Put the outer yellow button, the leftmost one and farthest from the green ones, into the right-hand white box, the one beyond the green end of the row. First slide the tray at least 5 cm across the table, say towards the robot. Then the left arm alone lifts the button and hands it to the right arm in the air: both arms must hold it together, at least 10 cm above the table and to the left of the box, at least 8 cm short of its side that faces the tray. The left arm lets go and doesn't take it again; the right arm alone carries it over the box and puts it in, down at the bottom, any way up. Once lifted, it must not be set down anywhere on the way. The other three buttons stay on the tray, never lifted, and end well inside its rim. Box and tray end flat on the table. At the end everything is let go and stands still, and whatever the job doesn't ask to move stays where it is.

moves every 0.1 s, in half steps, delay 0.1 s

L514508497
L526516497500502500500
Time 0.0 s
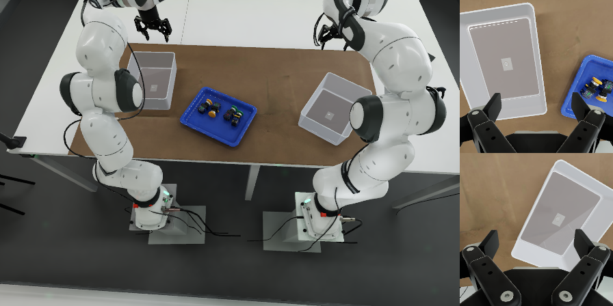C564 R609687461505600500599495485088e607632342 L419695486501600499598499482088e408639368

L562538491502506500500
L591556485504508500500
L617574480506510500500
L629582472506512500500
L628582466506512500500
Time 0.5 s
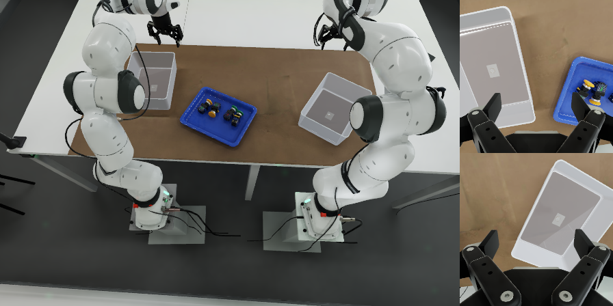C564 R609687461505600500599495485088e607632342 L436705485502600500597498475088e411639368

L624578462506510502500
L620576462506510502500
L618574464508510502500
L619576468508512502500
L619578472508512504500
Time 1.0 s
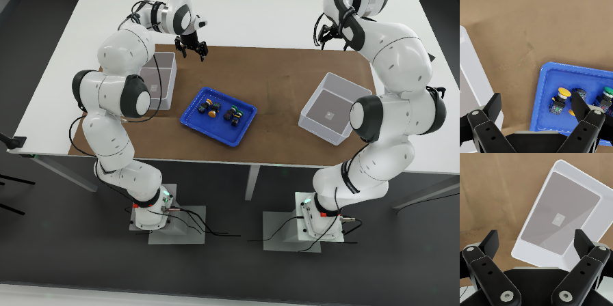C564 R609687461505600500599495485088e607632342 L462719479504600502594497466088e416639367

L621582476508512504500
L623582480508510502500
L625584482508510502500
L623584484508510502500
L619590486508512502500
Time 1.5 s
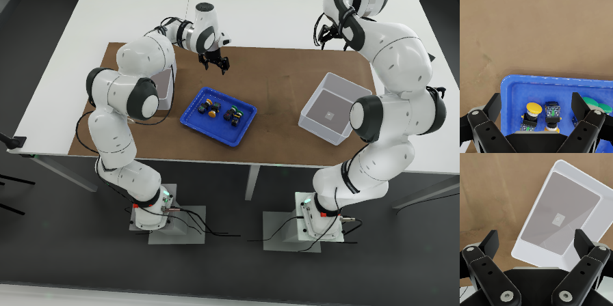C564 R609687461505600500599495485088e607632342 L484733474504600505591498458088e422642370

L616594488508512502500
L594606493506508502500
L576616500506506502500
L548610508
L531602510
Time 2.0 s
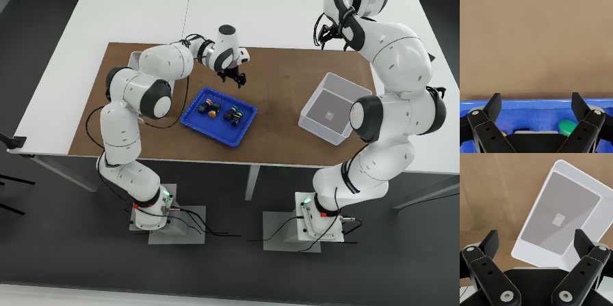C564 R609687461505600500599495485088e607632342 L504755470505600507587499451088e431649377

L515580511
L507562512
L502540510
L500526508
L500512508
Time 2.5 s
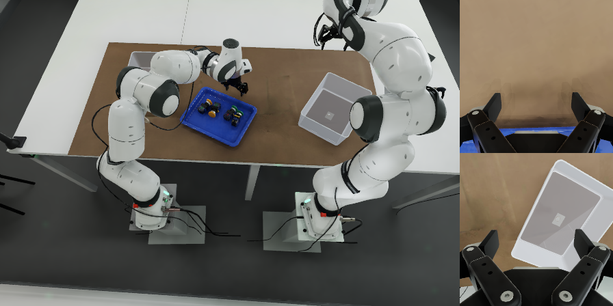C564 R609687461505600500599495485088e607632342 L506768470505600506587499451088e434654381

L498504506
L498502506
L498502506
L498502506
L498502506
L498502504
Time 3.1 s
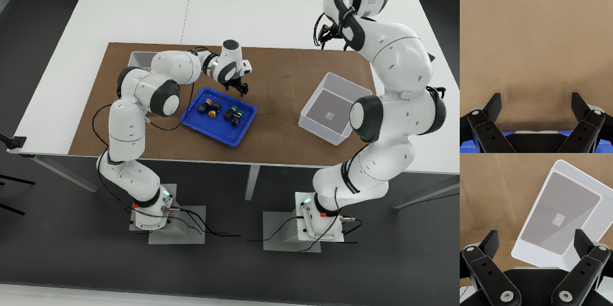C564 R609687461505600500599495485088e607632342 L506768471505600507587499451088e434654382

hold
hold
hold
hold
hold
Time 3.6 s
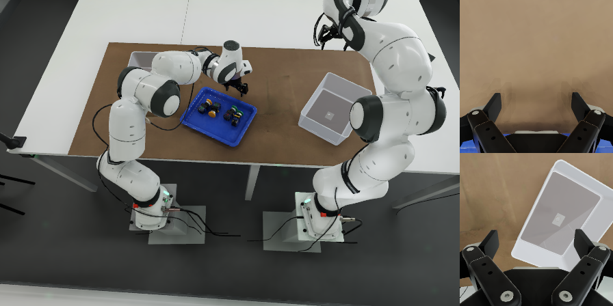C564 R609687461505600500599495485088e607632342 L506769471504600508588500452088e435654382

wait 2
L498498496
L498498490
L491498478
L484496469
L476492453
L467486440
L460482430
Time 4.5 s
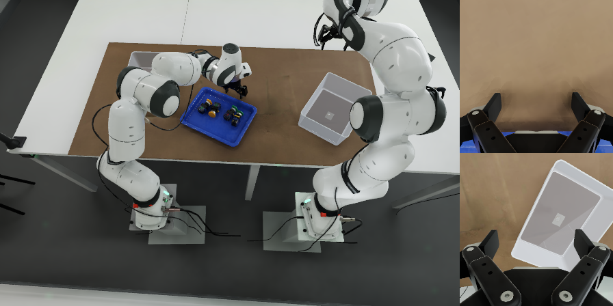C564 R609687461505600500599495485088e607632342 L505771468504600508588500452088e434652380

L458480424
L454482414
L449484406
L449486406
L453488410
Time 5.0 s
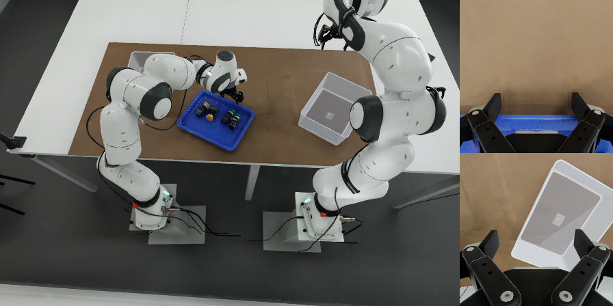C564 R609687461505600500599495485088e607632342 L498770457504599510588501452088e430646373

L462488424
L471490439
L484476457
L493460472
L495424480
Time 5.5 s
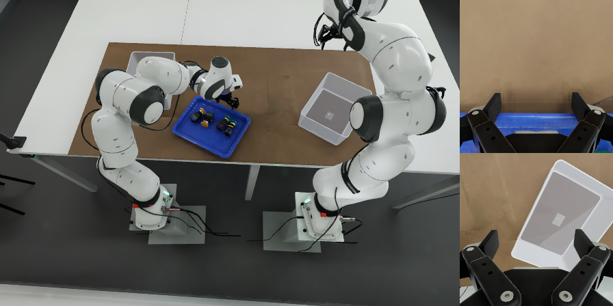C564 R609687461505600500599495485088e607632342 L494768449504599510587502451088e426641365

L493390482
L468378468494502500494
L448378455492508500494
L415410432490514500488
L386446414490518500493
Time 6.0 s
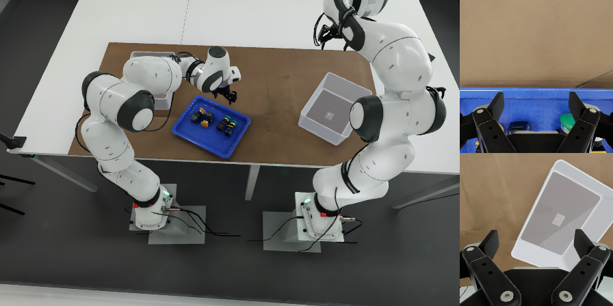C564 R609687461505600500599495485088e607632342 L489750446502600509587503450082e419636356

L367478402490518500487
L363492397490518500493
L362494391490520500487
L362492391492520500493
L368490392492520498486
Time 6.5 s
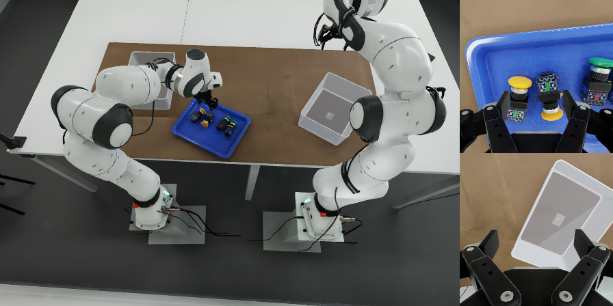C564 R609687461505600500599495485088e607632342 L465750432500600504581503441062e408631339

L375488398492518498493
L404486417494516498493
L431486435496512496500
L460486458498508496500
L479488473498506496500
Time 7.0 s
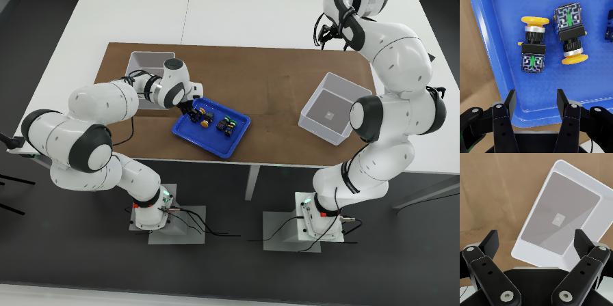C564 R609687461505600500599495485088e607632342 L448750419499600502576502435055e399631324

L489490485
L493490488
L494490490
L494490490
L496490492
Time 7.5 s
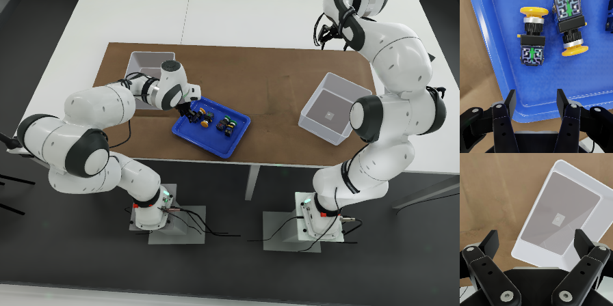C564 R609687461505600500599495485088e607632342 L447749418500600501575501434055e398632322

L496490494
L500494496
L502498496
hold
hold
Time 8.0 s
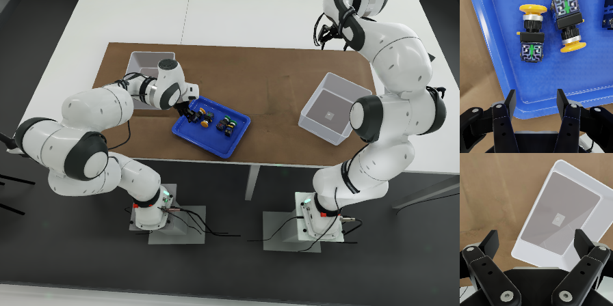C564 R609687461505600500599495485088e607632342 L446748417501600501575500434055e398632320

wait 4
L509504516500502500500
L519506527
L534518548500506500500
L547530568500508502500
L550554570498508502500
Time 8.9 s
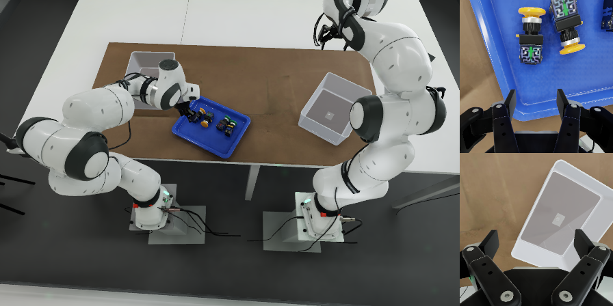C564 R609687461505600500599495485088e607632342 L448748419501600502574501433055e399632323

L543568562496508502500
L535572550496506502500
L526566539496504502500
L519554529
L517542523
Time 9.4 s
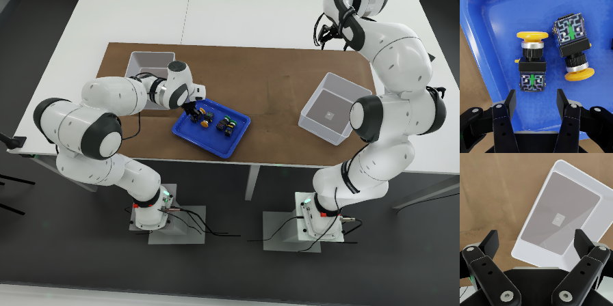C564 R609687461505600500599495485088e607632342 L452759425501600501573500431055e405631334

L515534521
L515530519
L513526517
L513526517
L513528515
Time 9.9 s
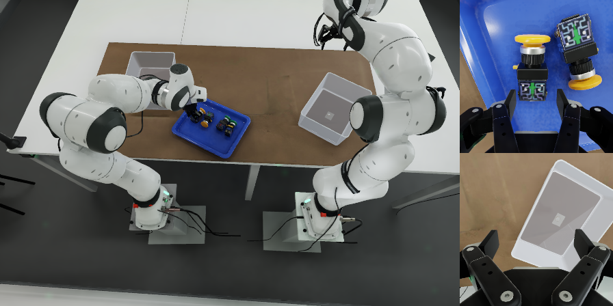C564 R609687461505600500599495485088e607632342 L453762425501600501573500431055e407631338

L511530515
L511528515
L511524513
L511520513
L511516513
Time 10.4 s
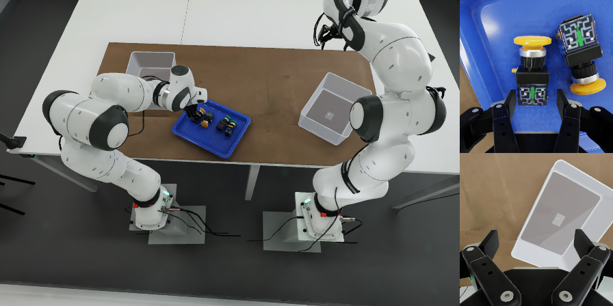C564 R609687461505600500599495485088e607632342 L453764426501600500573500431055e408631340

L511514513
L511514513
L509514512
L509510512
L506504510
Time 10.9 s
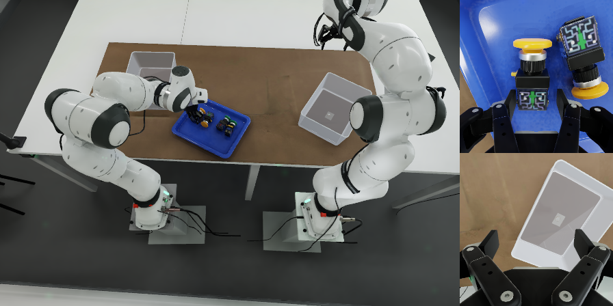C564 R609687461505600500599495485088e607632342 L453766427501600500572500431055e409631342

L504500506
L502498502
L498496498
L496496498
L494496498
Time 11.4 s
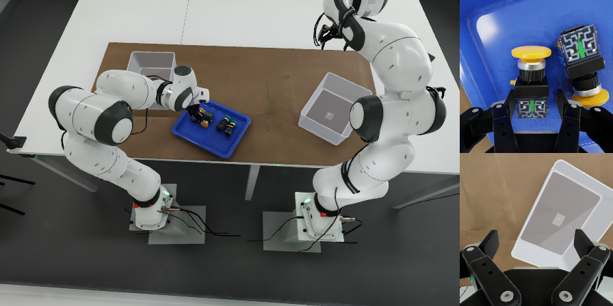C564 R609687461505600500599495485088e607632342 L455766428500600500571500430055e410631344

L494496498
L496496498
L496496496
L498496496
L498496496
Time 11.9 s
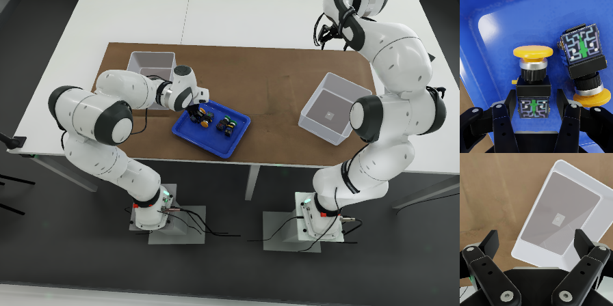C564 R609687461505600500599495485088e607632342 L454766428500600500571500430055e410631344

L498496496
L498496496500500500460
L498496496500500500460
L498496496500500500460
L498498496500500500461
L500498496500500500461
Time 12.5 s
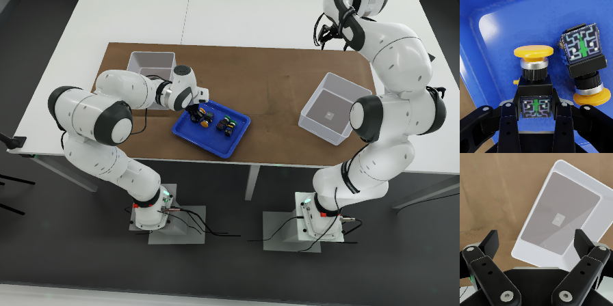C564 R609687461505600500599495485088e607632342 L454766428500600500571500430039e409631343

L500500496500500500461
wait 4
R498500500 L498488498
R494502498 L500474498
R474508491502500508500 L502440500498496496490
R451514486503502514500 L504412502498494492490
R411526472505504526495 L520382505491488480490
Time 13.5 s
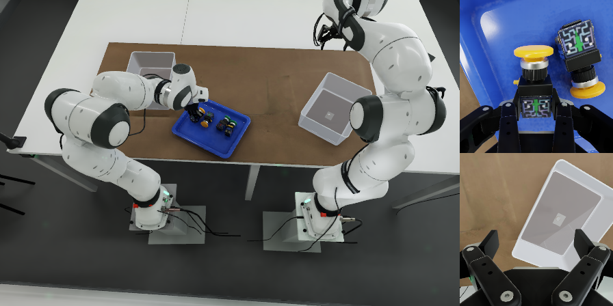C564 R607688461502600500599498486088e607632341 L453761427500600500572500431039e407631339

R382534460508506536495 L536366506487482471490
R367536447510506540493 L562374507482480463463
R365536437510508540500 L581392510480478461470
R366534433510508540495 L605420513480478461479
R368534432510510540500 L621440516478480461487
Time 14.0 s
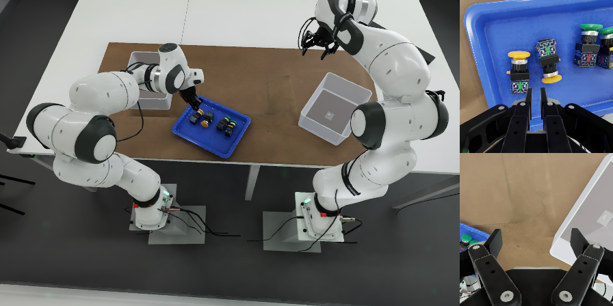C564 R582695457478598503596522485081e606631336 L462738426520598492580479443001e401631330

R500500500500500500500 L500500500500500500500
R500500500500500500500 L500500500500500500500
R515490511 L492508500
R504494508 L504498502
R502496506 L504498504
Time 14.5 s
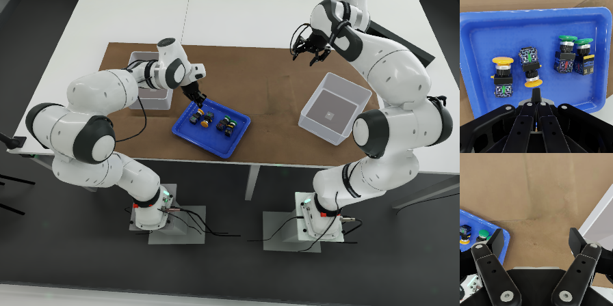C564 R577697454473596505595527485078e605630331 L465735425524597491580475445000e401631330

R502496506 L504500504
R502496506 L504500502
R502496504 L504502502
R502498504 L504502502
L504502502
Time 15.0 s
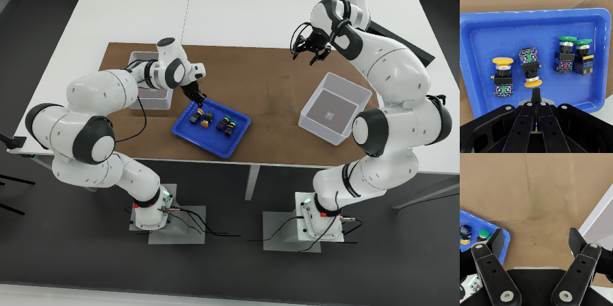C564 R577696455473596504595527484078e605630332 L466735425524597491580475445000e401631330

L502502504
L500502504
L500502504
L500502504
L500502504
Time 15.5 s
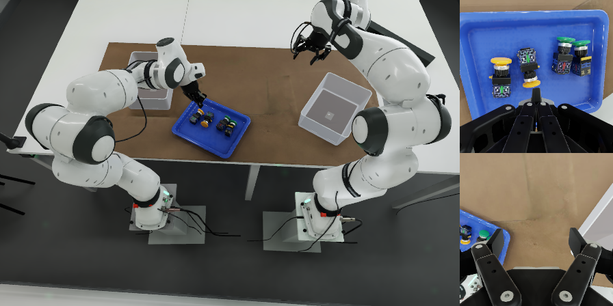C564 R577696455473596504595527484078e605630333 L466735426526596491580474446000e401631330

L502502504
L502502502
L492510498502502504500
L482516493504504508500
L459532480507504516526
L438542471509506522526
L436538471511506523525
L438532469511504521539
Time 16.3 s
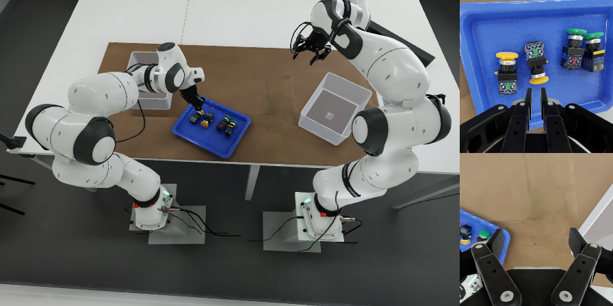C564 R577696455473596504595527484078e605630333 L460741423519598492580480443026e401631328

L442524471511502521527
L447520475511502519525
L453514478511500517513
L459512482511500515500
L465508486509498514500
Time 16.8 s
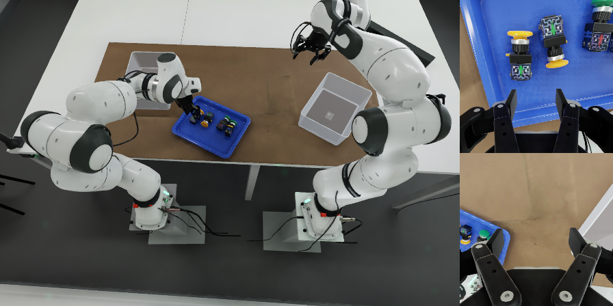C564 R577696455473596504595527484078e605630333 L452747419510599496580489441052e400631324

L472504491509498512500
L476502493507498512500
L476500495507500512500
L476502493507500512500
L474502493509498512500
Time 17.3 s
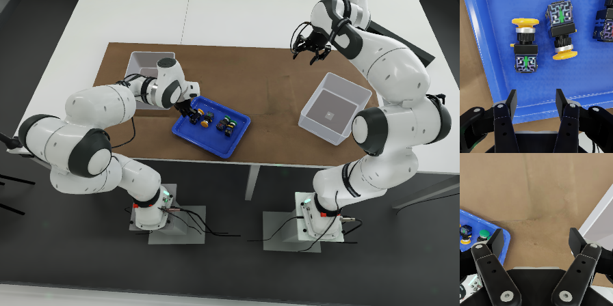C564 R577696455473596504595527484078e605630333 L449749417506600497579493440052e399632321

L478500495508498510500
L482496497506498508500
L486492499506498508500
L488490503506498506500
L488490503504498506500
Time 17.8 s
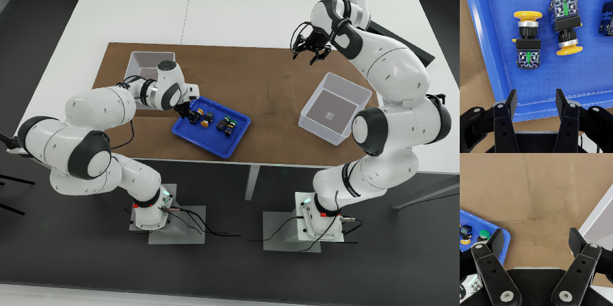C564 R577696455473596504595527484078e605630333 L448750416505600498580495440052e399632320

L488492503504498506500
L490492500504498506500
L494494498
L496498496
L498500498
